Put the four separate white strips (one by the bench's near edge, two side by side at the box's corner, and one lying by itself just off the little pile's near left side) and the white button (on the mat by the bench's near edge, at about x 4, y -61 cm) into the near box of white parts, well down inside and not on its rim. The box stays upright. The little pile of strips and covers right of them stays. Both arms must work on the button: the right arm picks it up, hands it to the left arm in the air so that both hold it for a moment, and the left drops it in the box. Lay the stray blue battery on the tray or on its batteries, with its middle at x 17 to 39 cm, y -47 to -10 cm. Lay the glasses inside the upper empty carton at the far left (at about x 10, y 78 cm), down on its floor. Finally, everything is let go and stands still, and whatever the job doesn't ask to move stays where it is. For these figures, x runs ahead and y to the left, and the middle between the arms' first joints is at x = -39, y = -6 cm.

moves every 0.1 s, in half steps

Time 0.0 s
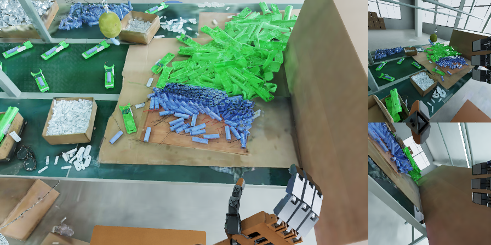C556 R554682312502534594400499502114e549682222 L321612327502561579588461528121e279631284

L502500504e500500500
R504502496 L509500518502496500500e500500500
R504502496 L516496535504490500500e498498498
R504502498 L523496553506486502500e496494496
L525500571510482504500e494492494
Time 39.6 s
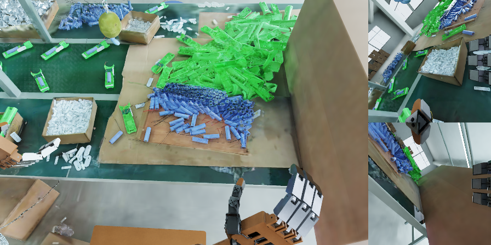C556 R554682312502534594400499502114e549682222 L339685367492519598598520504114e278588293

L493580486502490492500
L498546496
L498512496
hold
hold
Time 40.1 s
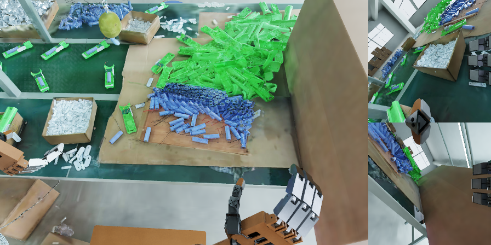C556 R554682312502534594400499502114e549682222 L338693366490519598598518507114e276595291

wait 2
L500502500
L502504500
L502506500
L502506500e496522496
L502504500e494524494
L500506498
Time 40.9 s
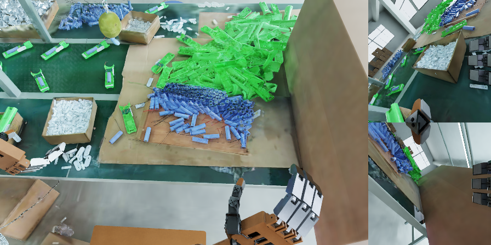C556 R554682312502534594400499502114e549682222 L339694366490518598598517507114e275598290

L500504498
L500504498
L500504500
L500506500e498518496
L500506500e496520496
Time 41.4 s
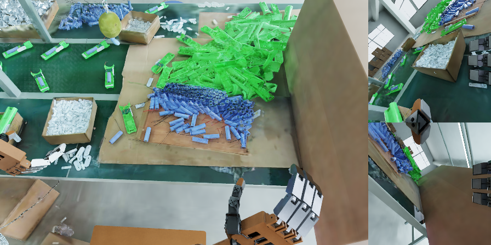C556 R554682312502534594400499502114e549682222 L339695366490518598598517507114e275600290

L500506498
L500506498
L500504500
L500500500
L500500500
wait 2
L492500498
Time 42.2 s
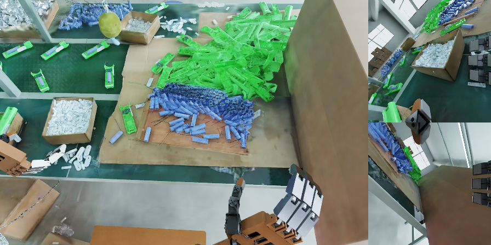C556 R554682312502534594400499502114e549682222 L339696366490518598598517506114e275601290

L484502499498500502500
L480500499498500506500
L482496497500500508500
L484492497501500512500
L484492497499500516500
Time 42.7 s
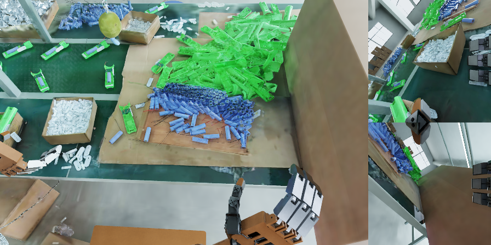C556 R554682312502534594400499502114e549682222 L334695365488518598597524507114e275599290

L488490497499500522500
L494486498499500528500
L500488500499502516500
L506490502
L506468504496502508500
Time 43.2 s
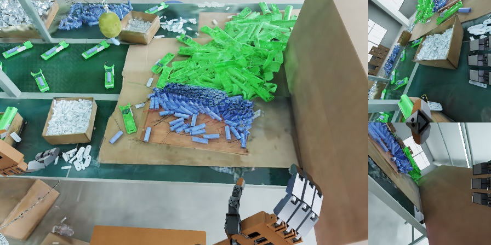C556 R554682312502534594400499502114e549682222 L333692364486518597592539506114e279591295

L506444506491502518500
L487436511481502531500
L465436512472504541500
L456474496488500537500
L455514478505496530500
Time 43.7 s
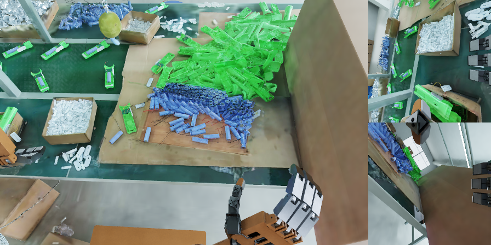C556 R554682312502534594400499502114e549682222 L326680365479525594577564500115e292578305

L469540483507498518500
L488552495504502506500
L496532498
L500508498
hold
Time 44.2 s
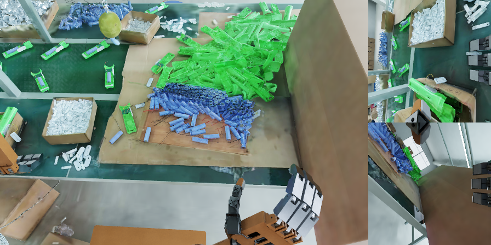C556 R554682312502534594400499502114e549682222 L323688363477522595573568502115e292579305

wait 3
L500502502500502500500
L498502504
L498502504500504500500
L500502504
L500502504
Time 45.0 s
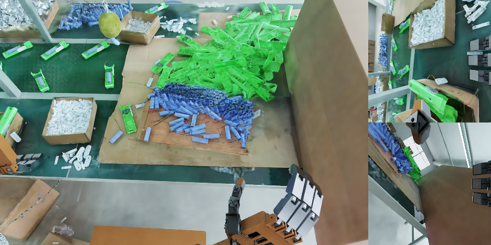C556 R554682312502534594400499502114e549682222 L323688364479521595573568500115e292580306

L500502504500502500500
L498502504500504500500
L498502504
L500504504500504500500
L500504504
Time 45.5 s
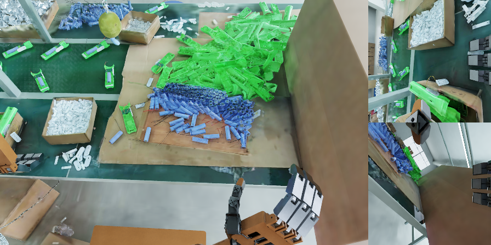C556 R554682312502534594400499502114e549682222 L323689365482521596573568498115e293580306

L498502504
L500502504500504500500
L500504502
L498504500
L500504500
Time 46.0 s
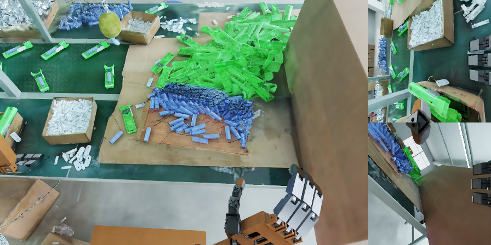C556 R554682312502534594400499502114e549682222 L323690366484522596573568497115e293581306

L500504502
L500504502
L500504500
L500506500
L500500500
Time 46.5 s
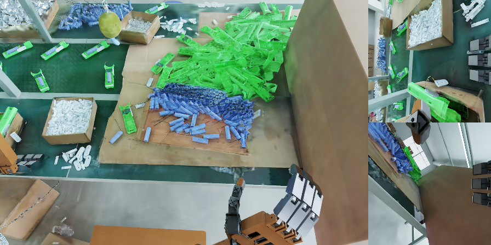C556 R554682312502534594400499502114e549682222 L322691366484522596573568496114e293581307

L500500500
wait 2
L504500502
L510500502
L512502499
L512502499
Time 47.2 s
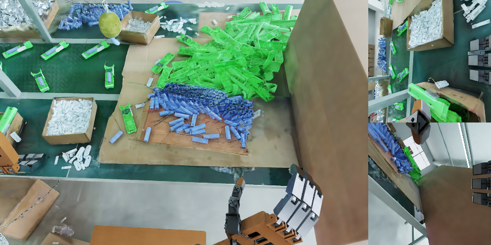C556 R554682312502534594400499502114e549682222 L324691366484521596573569497114e294581307

L512502501
L512504501
L512504499
L512506499
L510506502
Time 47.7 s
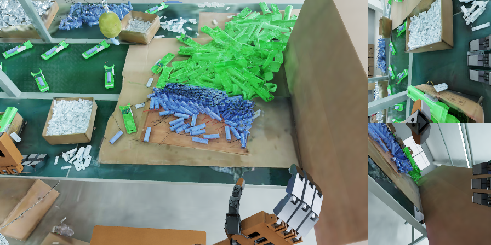C556 R554682312502534594400499502114e549682222 L326692366483521596572569497114e296582309

L508506502
L506510498
L506514494
L506514492500500498493
L504512494500500498494
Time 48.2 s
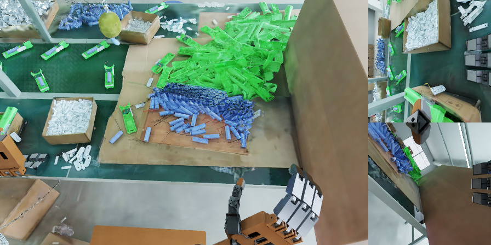C556 R554682312502534594400499502114e549682222 L328694365484521596573568497107e296583309

L504512494500502500493
L500510496500502500493
L500510494500500500495
L500510492500500500493
L502502496500500500493
